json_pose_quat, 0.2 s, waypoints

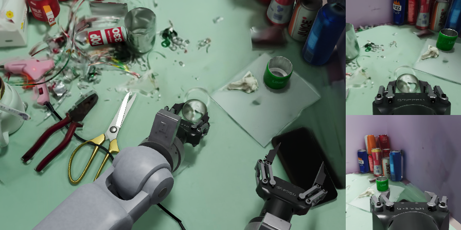R 400 -270 124, 79 -53 -31, -56 -83 0, 80. L 568 -106 9, 67 -42 -61, -53 -85 0, 53. Camera 84 1 1017, 43 -5 -90, -12 -99 0
{"right": {"position": [0.400, -0.270, 0.124], "rotation": [0.170, 0.773, -0.238, 0.563], "gripper": 0.080}, "left": {"position": [0.568, -0.106, 0.009], "rotation": [0.122, 0.863, -0.246, 0.423], "gripper": 0.053}}

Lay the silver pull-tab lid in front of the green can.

{"right": {"position": [0.399, -0.269, 0.124]}, "left": {"position": [0.567, -0.105, 0.046], "rotation": [0.129, 0.849, -0.245, 0.450], "gripper": 0.042}}
